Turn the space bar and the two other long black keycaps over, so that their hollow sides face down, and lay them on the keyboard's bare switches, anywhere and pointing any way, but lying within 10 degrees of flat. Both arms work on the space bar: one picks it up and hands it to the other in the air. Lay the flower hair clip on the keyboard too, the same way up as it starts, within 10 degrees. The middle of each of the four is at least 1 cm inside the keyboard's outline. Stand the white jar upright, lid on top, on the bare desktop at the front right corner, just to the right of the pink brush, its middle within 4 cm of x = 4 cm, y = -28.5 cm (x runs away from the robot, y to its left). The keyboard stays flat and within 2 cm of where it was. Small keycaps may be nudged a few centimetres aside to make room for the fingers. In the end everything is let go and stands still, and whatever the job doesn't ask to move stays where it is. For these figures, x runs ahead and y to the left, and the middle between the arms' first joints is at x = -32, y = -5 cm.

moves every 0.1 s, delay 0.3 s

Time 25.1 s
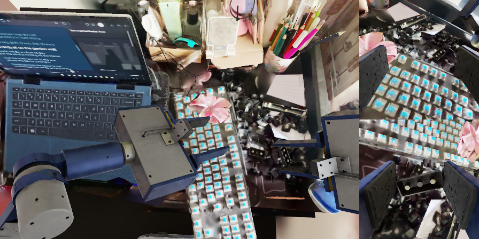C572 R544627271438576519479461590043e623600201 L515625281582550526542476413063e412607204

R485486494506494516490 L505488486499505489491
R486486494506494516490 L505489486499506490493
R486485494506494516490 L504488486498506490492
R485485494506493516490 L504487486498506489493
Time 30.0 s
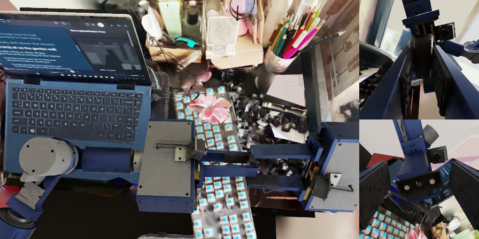C572 R525607264400501504502423564056e609609190 L528609265600501497497458409017e418607204

R505512505493506489500 L494513497500500513490
R505513506493506489500 L494513497500500513490
R505513506494506488500 L494514497501500513490
R504513505493506488500 L494513497501500513490
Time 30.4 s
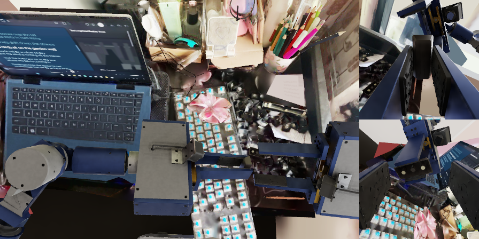C572 R528609265401513510498429570056e614609187 L526612264599513497503458409017e414607205

R504513505493507489500 L494513497500501513490
R504512506494507489500 L494513497501501513490
R504512506494506488500 L495513497501500513490
R505512506493506488500 L495513497500500513490
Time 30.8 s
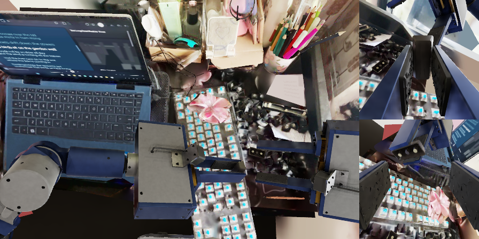C572 R530616267407533518494440580056e617609187 L523618263594535497512460409017e409604208

R505512506493506489500 L494512497500500513490
R504512506494506489500 L494512498501500513490
R504512506494506489500 L494513498501500513490
R504512506493506489500 L494512497500500513490
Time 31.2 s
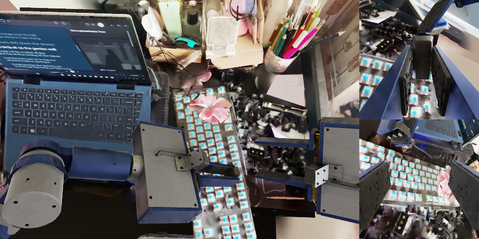C572 R532621270417551522493451587056e619607190 L521624261585553497519464409017e409602213

R504511506493506488500 L494512497500500513490
R504511506493506488500 L494512497501500513490
R504510505493506489500 L494512497501501513490
R504510505493507488500 L495511497500501514490
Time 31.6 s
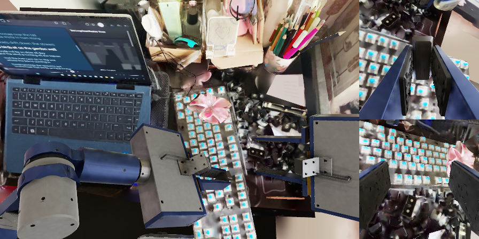C572 R534627272429567522494463593056e618605196 L517630260572569498527469409017e411599217

R504510505494506488500 L495509498500500513490
R503508504494505489500 L496508498500500512490e522498503
R503507504493506489500 L496509498500500513490e527499501
R502507504493506489500 L498507497500500512490
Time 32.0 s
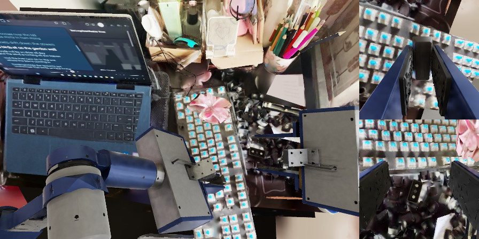C572 R536632274444580520498475597056e613601204 L515636259556583498532476408017e416595222

R502506503493506490500 L497506498500500512490
R502505503494506490500 L497506499500500512490
R502504503494506489500 L497505499500500512490e530496498
R501504502493506489500 L498504499500500512490e534497494
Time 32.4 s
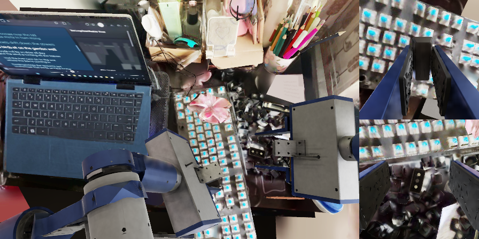C572 R538636276460590514504486599056e607596212 L513639258539592498536483408017e426593224

R501504502493506489500 L499504497500500512490
R501503502493506489500 L498503498500500513490
R501502502493506489500 L498503499500500513490
R501502502493506489500 L499502500500501512490e531492493
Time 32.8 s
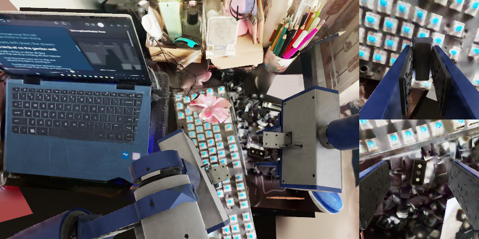C572 R539638276474596508511495599056e600590218 L511642258524597499538489408017e436590224

R501503501494505491500 L499502500500500508490e526498488
R500503501495504492500 L501503497500500504490
R499503500497503495500 L500504499
R498502500 L500504500
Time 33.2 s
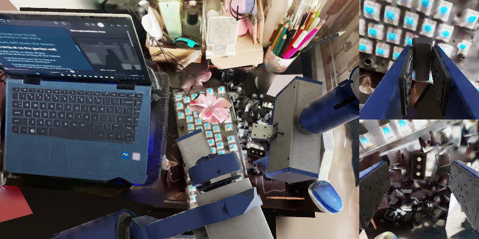C572 R540640277492600497522505597056e589581225 L511643257503600500539498408017e448585224

R499503500 L500504500e508505490
R498504500 L500504500e510506488
R498504500 L501505499
R498503500 L500505499
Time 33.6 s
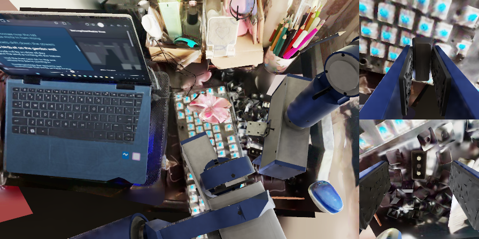C572 R540641277498600493525507596056e585576227 L510645257500600500539500408017e451585222

R499503500 L500503499
R499502500 L500502500
Le506502494
Le506502494
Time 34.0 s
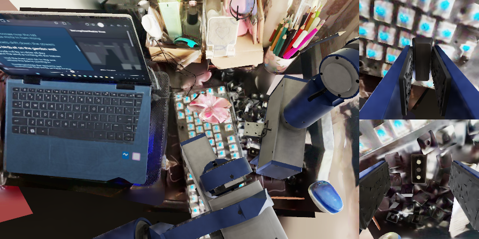C572 R539643277498600493526507596056e584577227 L510647257500600500539500408017e453587219

hold
hold
hold
R501502500500500500465 L500500500500500500514
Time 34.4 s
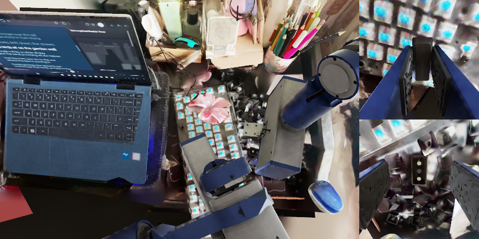C572 R539643277498600493526507596056e584577227 L510647257500600500539500408017e454587217

R502504499500500500465 L500500500500500500513
R502504499500501500489 L500501500500500500506
R502504499
R501503499 Le506501495
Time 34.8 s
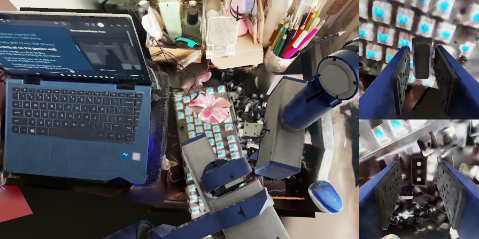C572 R539644277498600493526507596027e584577227 L510647257500600500539500408026e454587217

R501503500 Le506501494
R501504500
R501504500
R501504500
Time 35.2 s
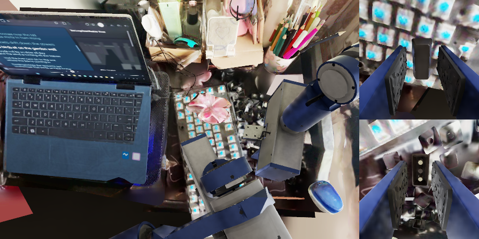C572 R539645277497600493526507596021e585578226 L510647257500600500539500408029e455588216

R500504500
R500504499
R500504499
R499504500
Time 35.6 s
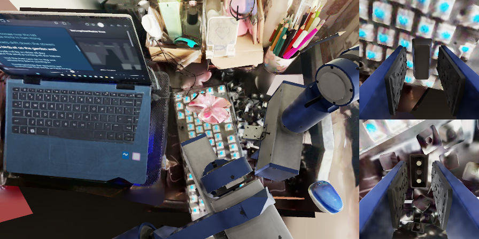C572 R540647277497600493527507596021e585578226 L510647257500600500539500408029e456588216

R500504500 Le505500496
R500504499 Le505500495
R501504499
R500502500500500500486
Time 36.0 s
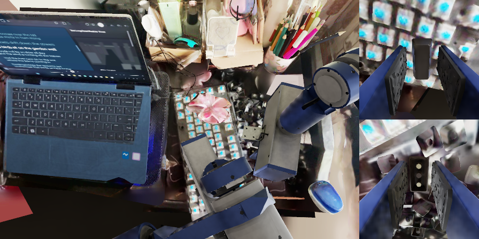C572 R539648277497600494527507596021e585579226 L510647257500600500539500408029e456588216

R500501500500500500486
R500500501500500500492
R500500501500500500492
R500500500500500500492
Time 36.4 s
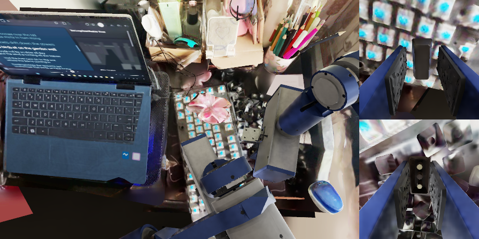C572 R539650276497600493527507596016e585579225 L510647257500600500539500408029e457588214

hold
hold
R500487500501500501490 L500488501
R500475500501500502490 L501476501499499498500
R500477501503497507490 L505477504497497492500
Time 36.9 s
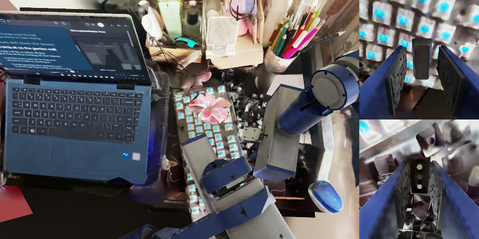C572 R539650277497600493527507596016e585579225 L510647257500600500539500408029e457588215

R500481501505494513490 L508482507496496487500
R501484500506494515490 L509484509496495484500
R501486501507494516490 L509486509495494484500
R500487500507494516490 L509486509494495484506
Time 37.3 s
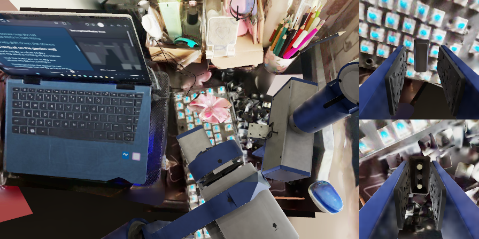C572 R539641277489599497523505597016e589582225 L512639258509600497541493409029e457587216

R500486500506494516490 L509486509495495483506
R501486500506493516490 L510485509495495483500
R501486501507494516490 L510485509495495483500
R500486501507494516490 L509485509495494483505
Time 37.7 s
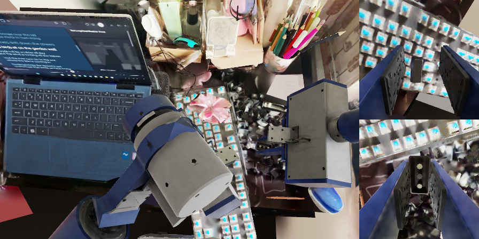C572 R539634277466594506512498599016e601590218 L516632262533594490544475414034e454588216

R500486500506493516490 L509486509495495484505
R500485500506494516490 L509486509495495484500
R500485500506494516490 L509485509494495483500
R500486500506494516490 L509485509494495483505
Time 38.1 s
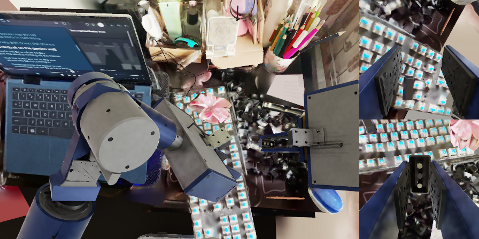C572 R538627277443582511503489599016e609596212 L521626266557581486542457420038e451590216

R500485500506494517490 L509485509495495484505
R500485500506493517490 L510485509495495483500
R500485500506494516490 L509485510495494483500
R499484500506494516490 L509484510495494484500
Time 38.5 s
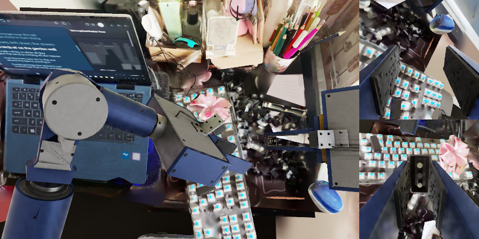C572 R538620277424564512497478597016e613600206 L525620270576563485535440428043e450591215

R500484500506494516490 L509485509494495483500
R500484500506494517490 L509485509494495483506
R499484500506493517490 L508484509495495483506
R500485500506493516490 L509486506495495483500
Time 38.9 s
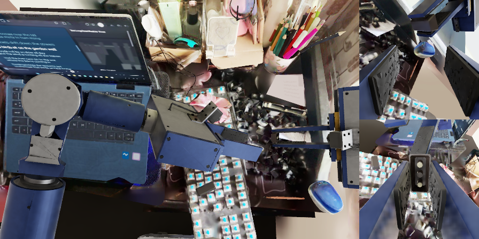C572 R538614278410542509494466594016e613602203 L529613274591540487524427436043e450592214

R500484500507494516490 L510488503495495484500
R500486500506494515490 L509490501495496485500
R500488500504495513490 L508491501495496487500
R499493500502498507490 L504495500497498493500
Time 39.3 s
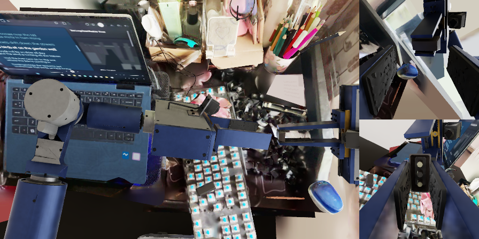C572 R538607277402518503494454589016e611601205 L532607277599515493509418444049e450592213

hold
hold
hold
hold
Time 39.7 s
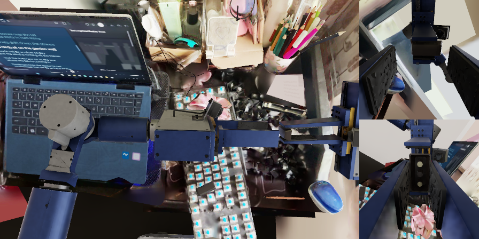C572 R538604277400504498496448586016e609599209 L535605277600501496499414449049e451593210

L502498501
L504498501501500500500
L504498501
L504497500
L504498500
L504499500
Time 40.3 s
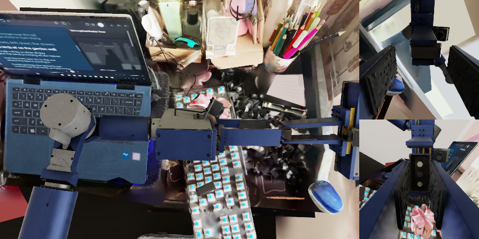C572 R538604277400504498496448586016e609599209 L536604278600500496498414449049e452593211

L503499500
L504499500
L504500500
L504501500
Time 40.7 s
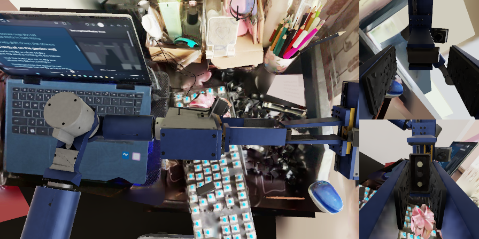C572 R538604277400504498496448586016e609599209 L537603278600500496498414448049e452592211

L504500500
L504500500
L504500500
L503500500
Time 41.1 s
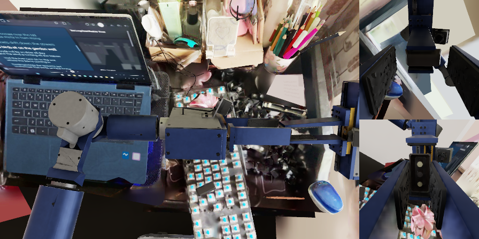C572 R538604277400504498496448586016e609599209 L539603278600500496498414449049e453592211

L501500500501500500473
L500500500501500500473
L500500500500500500488
L500500500500500500488
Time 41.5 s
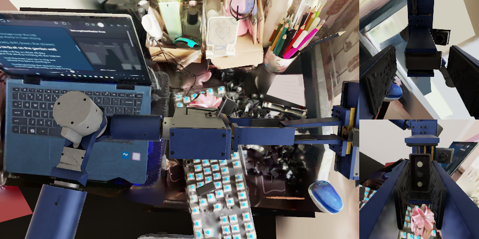C572 R538604277400504498496448585016e609599209 L540603278600500496498414449042e453591211

L501500500500500500488
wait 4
R500500500500500500514
R501500500500500500514
R500500500500500500507
hold
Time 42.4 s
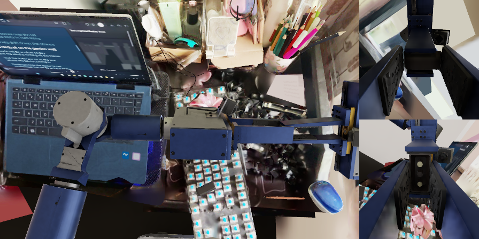C572 R538604277400504498497448585019e609599209 L541603278600500497498415448035e453591211

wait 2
R506501501499501496500 L496502499501501503490
R512502501498503493500 L492504499502502506490
R511506504498504492500 L493508498503502508490
R508510506497505491500 L494511496503503509490
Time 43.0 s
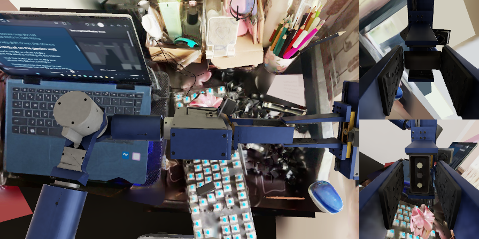C572 R538603277400504498496448585029e609599209 L541603278600500497498415448035e453591211

R506510507497505490500 L495511494503503510490
R506511508498505490500 L496512494503503511490
R506511508498505490500 L496512494503503510490
R505512507497504490500 L495512494504503510490
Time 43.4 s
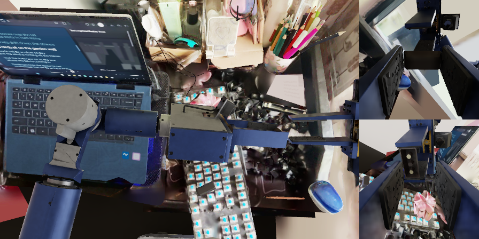C572 R543606279402517504496453588029e613600206 L538606276599513493507418444035e453591212

R505511508497504491505 L496512494504503510490
R506511508498505491505 L495512494503503510490
R506511508498505490500 L495512494503503510490
R505511507497505490500 L495512495504502511490
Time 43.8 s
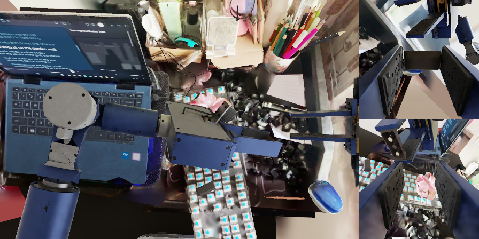C572 R545611282406531510495458591031e615600206 L537611274595529490516423438035e453592212

R505511507497505490500 L495512494503502511490
R506511508498504490500 L496512494503503510490
R506511508498504491500 L496512494504503510490
R506511508497505491500 L495512494503503510490
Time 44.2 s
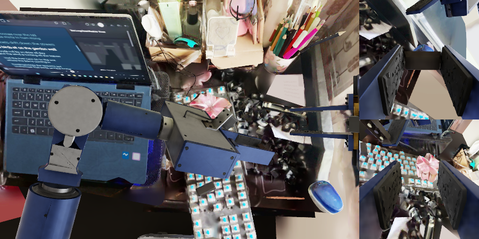C572 R547616286412545515497463593034e617600206 L534617271589544488526430433035e453592211

R506510508497505490506 L495513494503503510490
R506510508498504490506 L495512495503503510490
R506511508498504490500 L495511495503503510490
R505511508498505490500 L495511494504503511490
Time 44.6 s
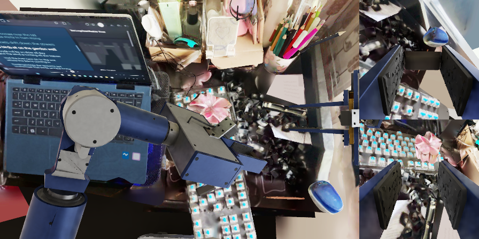C572 R550621289421558518498468595036e618598208 L532623269580558487533438429035e453592211

R505510508498505491500 L495512494504503511490
R506510508497505491500 L495512494503503510490
R506510508497505490500 L495512494503503510490
R505510507498504490500 L496512494503503510490
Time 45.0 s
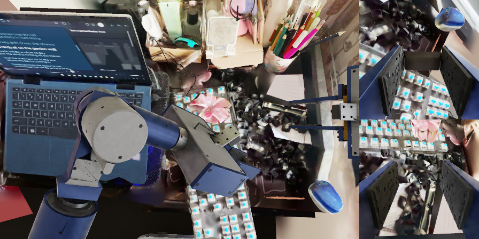C572 R552625292431569520500472596039e618596210 L530627267571570487538447424035e453592212

R505510507498504490505 L496511495503503510490
R506510508497505490505 L495511495504503511490
R505509507497505491500 L495510495504503511490
R504508506498504491500 L496509495503503510490
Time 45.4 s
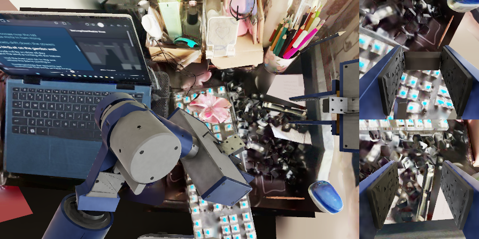C572 R555629295443579522504476597039e616593214 L528632264559580488542457420035e454591212

R504507506497504491500 L496508496503503510490
R504506505497505491500 L497508497503503510490
R504505505498505490500 L497507497503503510490
R503505505498504490500 L497506497503502510490
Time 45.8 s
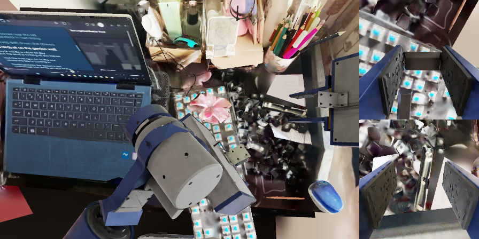C572 R557634298458588521508480598044e613589218 L526638261543590490544470415035e456590212

R503505504497504491506 L497505498504502510490
R503505503497504491506 L497505498504503510490
R502504503498504491500 L498504498503503510490
R502503503498505490500 L498504498503503510490
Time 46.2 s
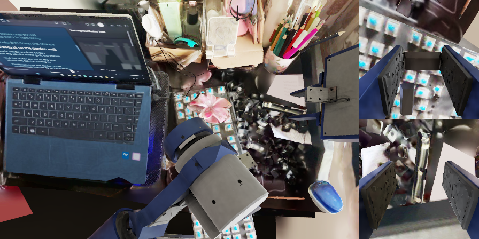C572 R559637300473594520513484598046e608585223 L524641260528596494544482412035e459588213

R502503503497505490500 L498503498503503510490
R502502503497504491500 L498503499503503510490
R502502502498504492500 L499503499503502507490
R501502502498504492500 L499503499502502505490
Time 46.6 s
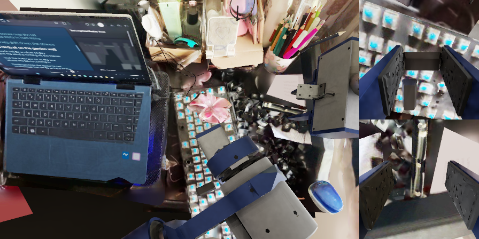C572 R560639301488598516518486597049e602580227 L523643259513599498542493409035e462584214

R501503501498503494500 L499503500501501503490
R501503500499501497500 L500503500
R502503500 L500504500
R501503500 L500504500
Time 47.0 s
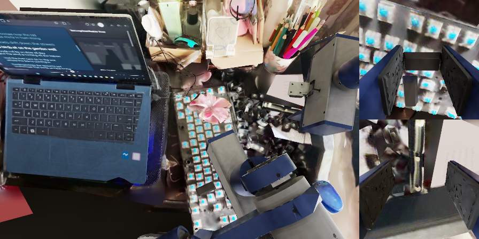C572 R561640302501599512523488597049e596574231 L522645258502600501539500408035e465581214

R501504499 L500504500
R502504499 L500504500
R502504499 L500504500
R502503499 L500503500
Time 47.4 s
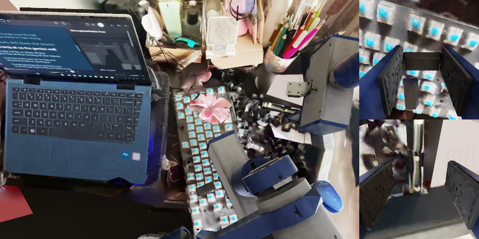C572 R562642302503599512523488597049e594573231 L522646258502600502539501408035e466581214

hold
hold
hold
hold
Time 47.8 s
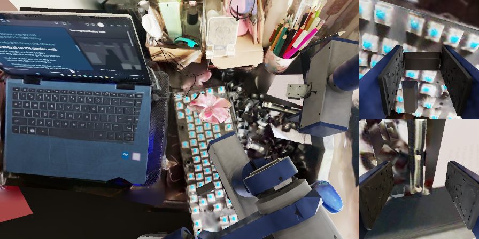C572 R562643302503599512523488597049e595574231 L523646258502600502539501408035e466581214

R500502499500500500475 L501501500500500500514
R500504499500500500475 L501501500500500500514
R500504498500500500494 L500500501500500500506
R500504498
R500504499
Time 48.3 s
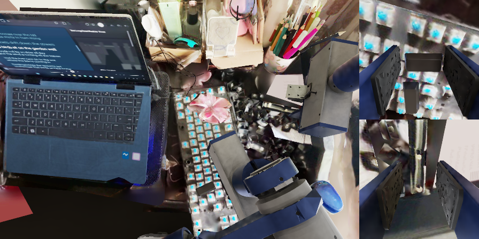C572 R562643301503599512523488597031e595574230 L523646259502600503539502408041e466581214

R501504500
R501504500
R500504500
R500504500
